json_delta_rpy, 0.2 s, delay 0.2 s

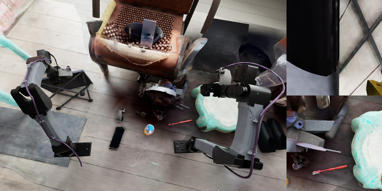R 277 -410 460, 47 1 -88, 2 -100 0, 93. L 464 503 207, 12 3 -99, -96 -26 -13, 57. Camera 14 -3 1057, 36 -7 -93, -3 -100 7

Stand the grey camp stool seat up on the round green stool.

{"left": {"position": {"x": 0.2, "y": -0.3, "z": -0.1}}}
